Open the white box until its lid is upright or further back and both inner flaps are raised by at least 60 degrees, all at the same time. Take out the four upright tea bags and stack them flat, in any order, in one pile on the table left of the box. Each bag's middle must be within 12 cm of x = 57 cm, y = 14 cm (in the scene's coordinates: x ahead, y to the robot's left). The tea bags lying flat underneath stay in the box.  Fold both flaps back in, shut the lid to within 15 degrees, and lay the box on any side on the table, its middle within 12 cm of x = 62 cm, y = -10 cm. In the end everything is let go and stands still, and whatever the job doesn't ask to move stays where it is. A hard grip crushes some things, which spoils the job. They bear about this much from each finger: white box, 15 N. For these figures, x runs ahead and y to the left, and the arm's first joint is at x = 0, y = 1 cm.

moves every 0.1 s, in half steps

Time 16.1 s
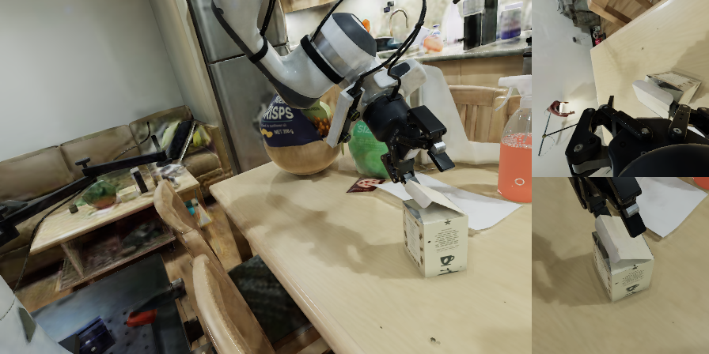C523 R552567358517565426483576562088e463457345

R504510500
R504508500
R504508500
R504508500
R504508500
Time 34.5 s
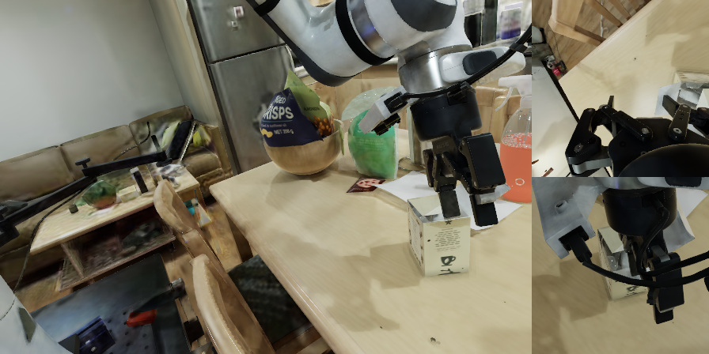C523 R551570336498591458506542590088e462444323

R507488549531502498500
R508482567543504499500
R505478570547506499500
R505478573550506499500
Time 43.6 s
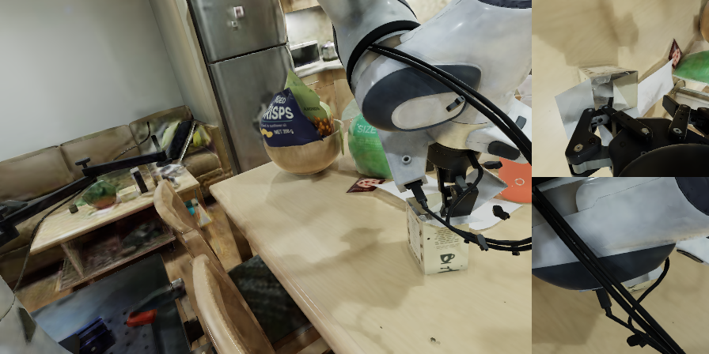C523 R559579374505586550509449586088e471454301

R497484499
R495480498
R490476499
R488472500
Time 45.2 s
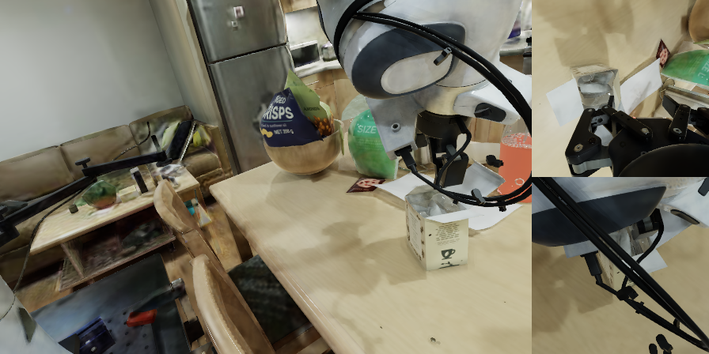C523 R559568380507586550507449586088e467449304

R475476521498498505500
R479480523498498505500
R481484524498500505500
R484486516498500505500
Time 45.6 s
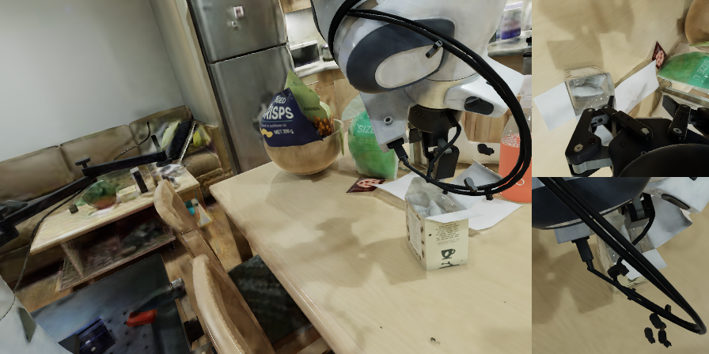C523 R558567384507586550507449586088e467449305

R486490512
R489496509
R490498506
R492504507
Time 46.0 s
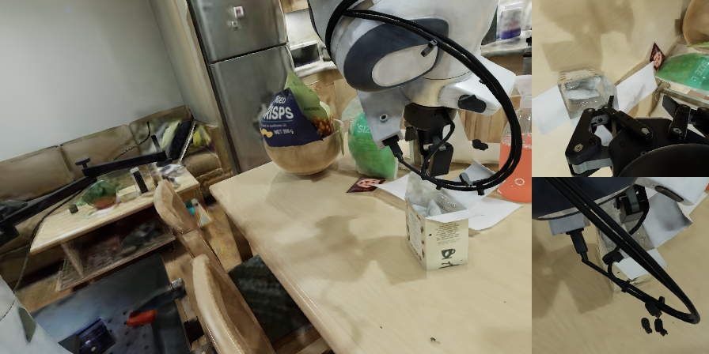C523 R557567387506586550507449586088e467449307

R492508507
R495510507
R496508505
R497506504
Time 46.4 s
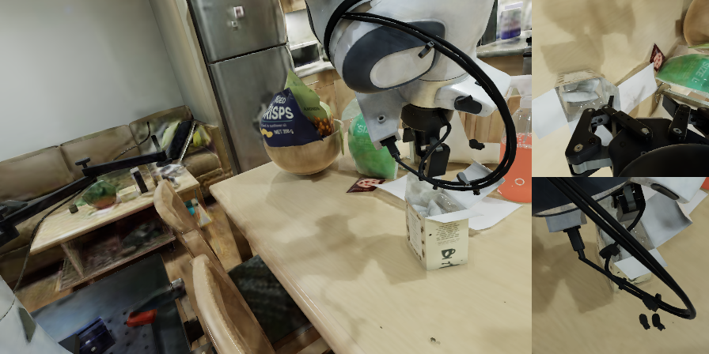C523 R557568388506586550507450586088e467449308

R498504501
hold
hold
hold
R495484482490508510460
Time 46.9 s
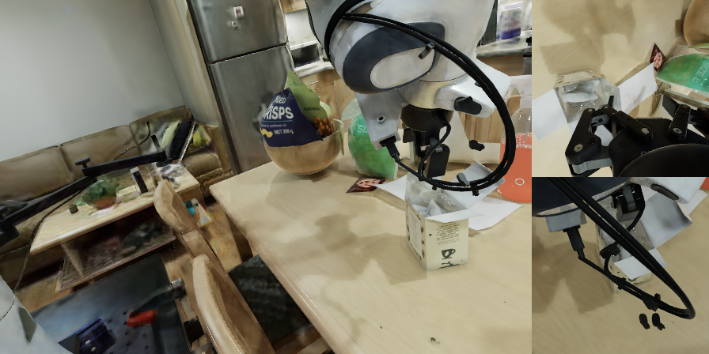C523 R557568388506587550509450586087e467449308

R490464462479518516460
R486452451472526520460
R481440446468532520460
R479446450470538519462
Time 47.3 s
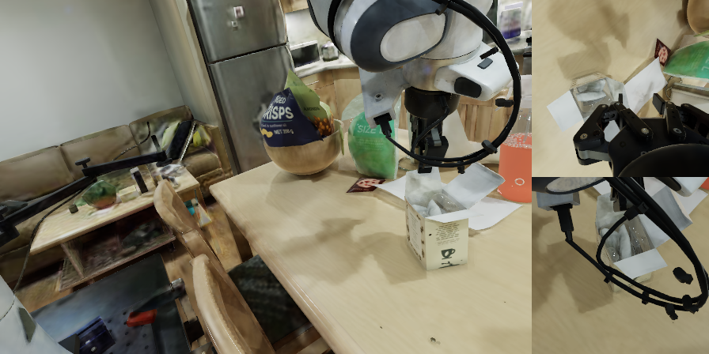C523 R557564383503591540525460588054e464445312

R478460453473542517471
R480478456476544514480
R479492459479546512488
R478498462481546511500
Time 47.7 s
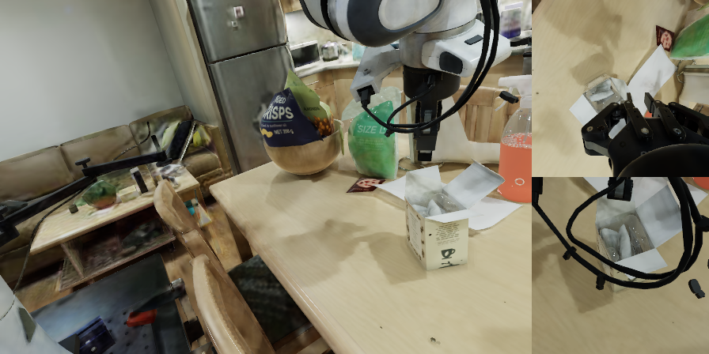C523 R558560380505595531545470584029e460442317

R477500463483548510500
R477500463483548510500
R477498463483548510500
R477498463482548508500
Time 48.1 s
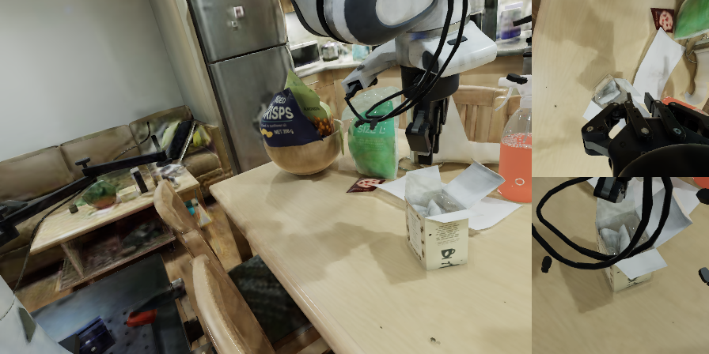C523 R558561376508597522569478569029e458441321

R477498463482548508500
R474498462483550510500
R474498462483550510500
R474498462483550510500
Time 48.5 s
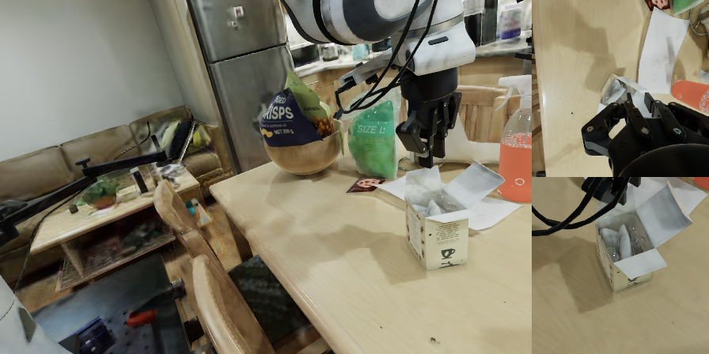C523 R558562373509599513585485550029e457440325

R475498464483548510500
R478504464485548511500
R481508467485550511500
R484524468488550507500
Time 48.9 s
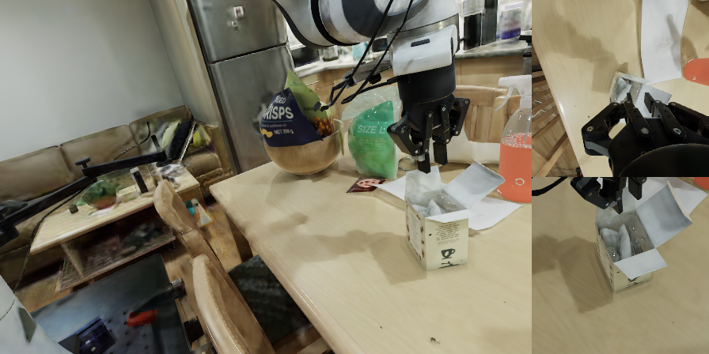C523 R557563370508600505596491527029e456440327

R488536470490546506500
R489538476491534505500
R489542481493524504500
R491540484497518502500
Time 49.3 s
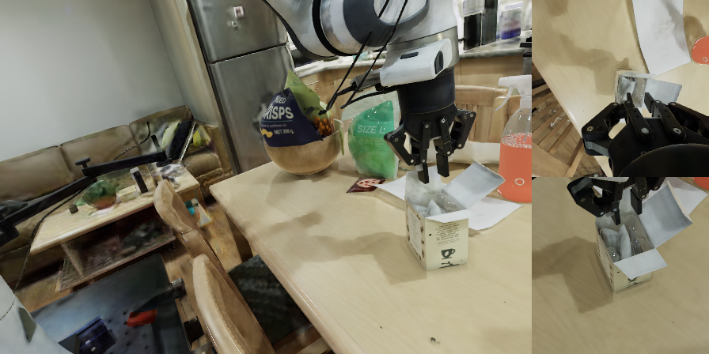C523 R555567368507600501599493509029e457442330

R495536487498514501500
R499532489497510499500
R499530489499508498500
R498530492499508498500
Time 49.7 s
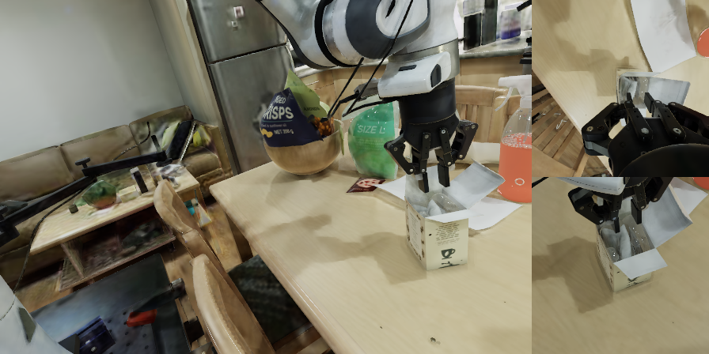C523 R555571367506600500600494503029e458443331

R498530492499508498500
R496528493499506498500
R497522495
R497516495
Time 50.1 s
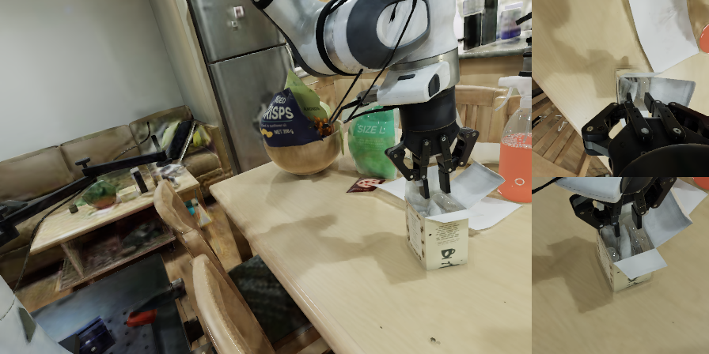C523 R555574367507600500600493500029e459444331

R497512495
R497508495
R497508495
R496508493
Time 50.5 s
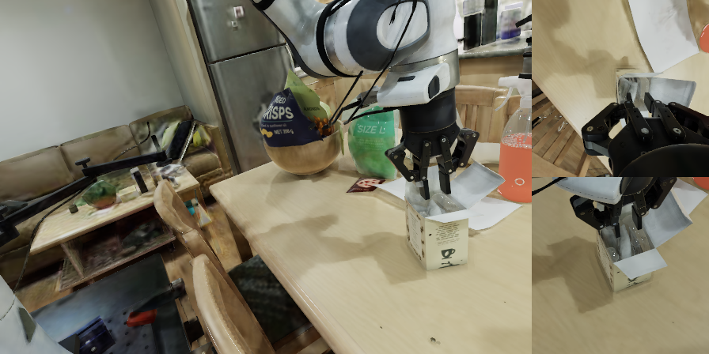C523 R556574367507600500600493500029e459444331

R494508494
R494508494
R495506496
R495506496
R495506496
R495506496
R495506496
R495506496
R494504494
R495502496
R496500497
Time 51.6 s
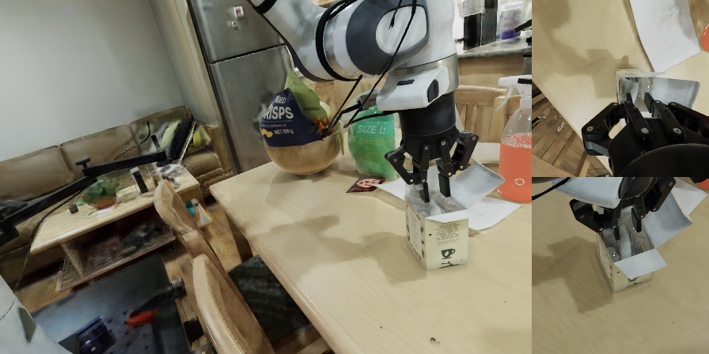C523 R555575366507600500600493500029e459445331

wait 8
R498512497
R497522495
R497526495
R498530497
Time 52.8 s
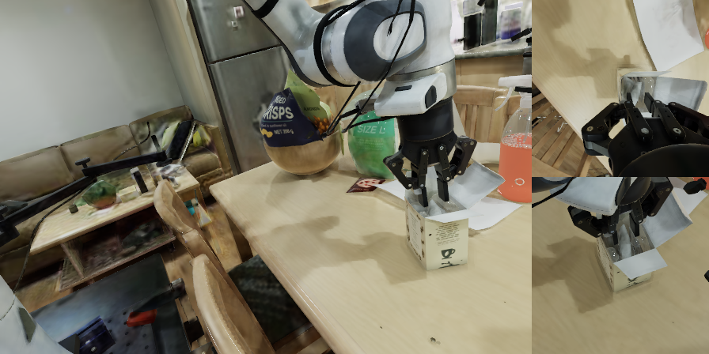C523 R554577366507600499600493500029e459445331

R501530497
R503528498
R506524499
R506522499
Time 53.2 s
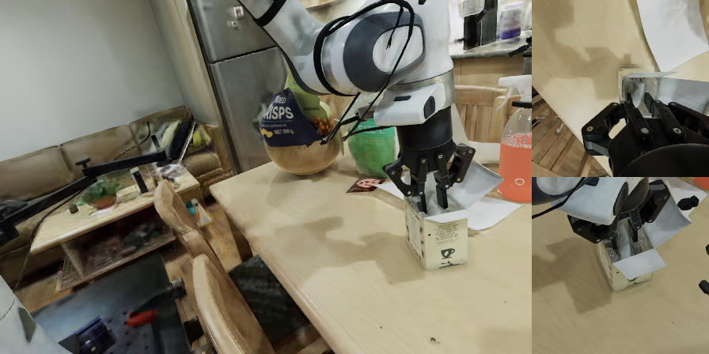C523 R554580365507600499600493500029e460446332

R506524499
R506526499
R506522499
R507518501
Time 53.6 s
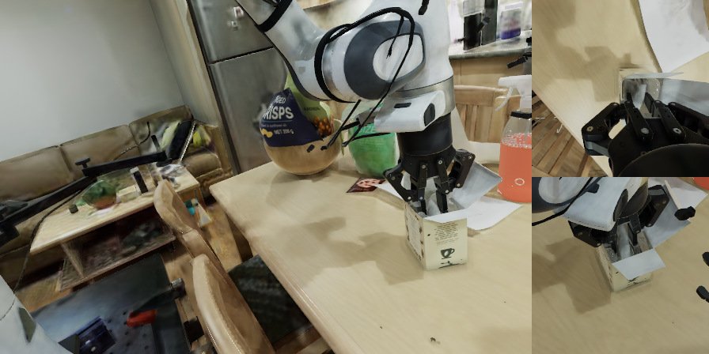C523 R554582365507600499600493500029e461447332

R507512501
R507508501
R507508501
R507508501
R507508501
R507508501
R507508501
R507506501
R507506501
R505506502
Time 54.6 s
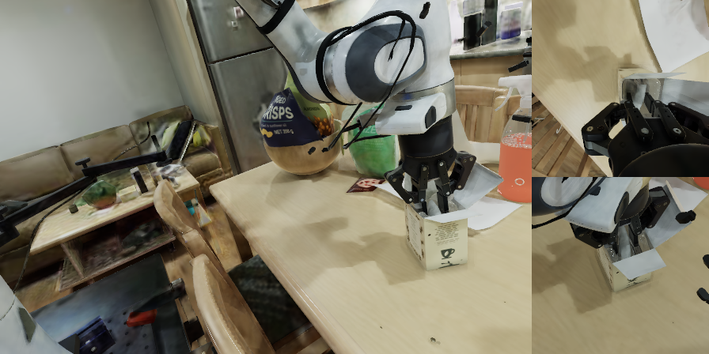C523 R554583365508600499600492500029e461447332

R504506503
R503504501
R503504501
R501504502
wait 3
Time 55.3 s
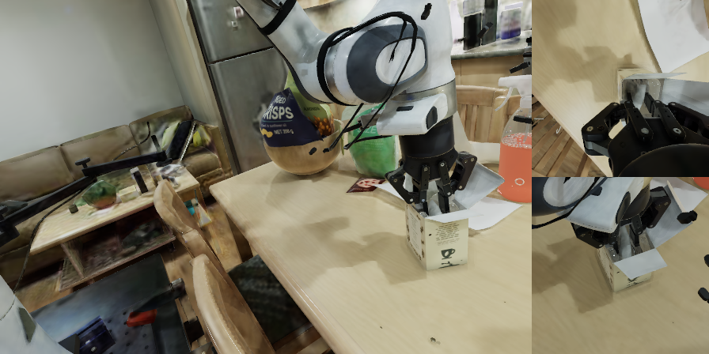C523 R554583365508600499600492500029e462448332

R501502502500500500471
R501502502500500500471
R500502500500500500474
R498502501500500500483
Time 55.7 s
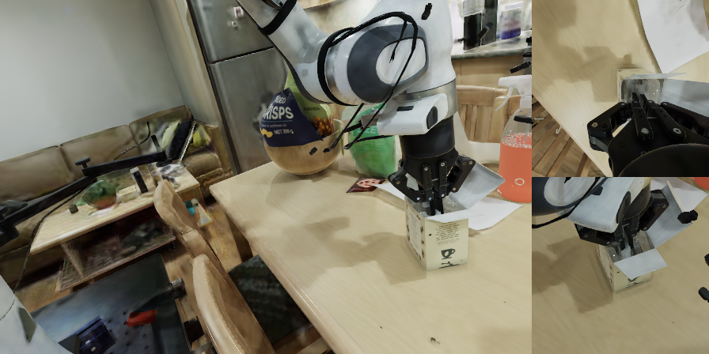C523 R555583365508600499600492500006e462448332

R498502501500500500492
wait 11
R495488498
R492474498
R491446496501500502496
R491416496501502506496
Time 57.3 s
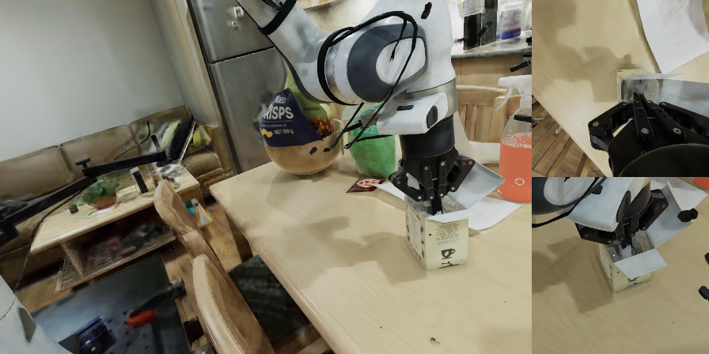C523 R555582366508600500600492500004e461447332

R488388495500502509496
R485366494501502513496
R478360498498498517496
R472362500498494522496
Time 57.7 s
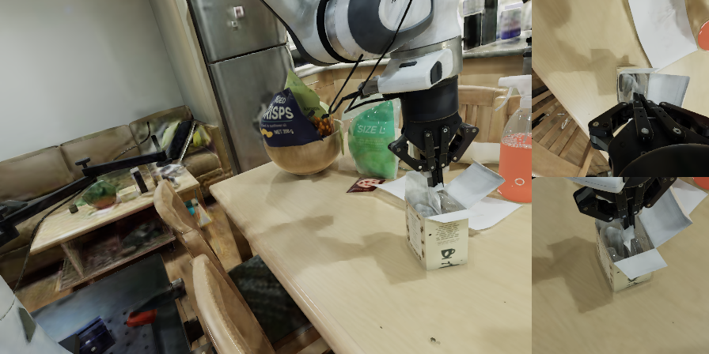C523 R555568366504600498600496500004e457442330

R452394509494484531496
R435424518493476536496
R424456529490470540496
R421478535490468543496
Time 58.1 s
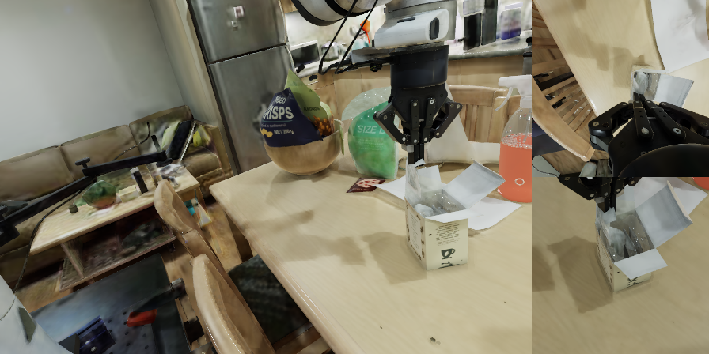C523 R546558368488599493599512510004e455441331

R423500539488466544496
R428516539485466543496
R432532538486466540496
R437538535485468538496
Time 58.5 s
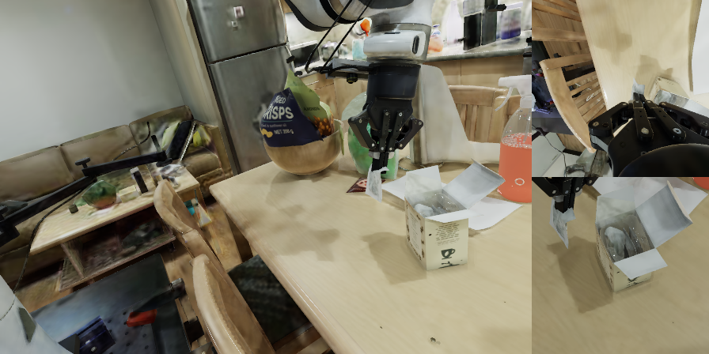C523 R534563375471594484591533524004e458446336

R455530526487474530496
R457528522487474530496
R455526523488472532496
R462518519488476527496
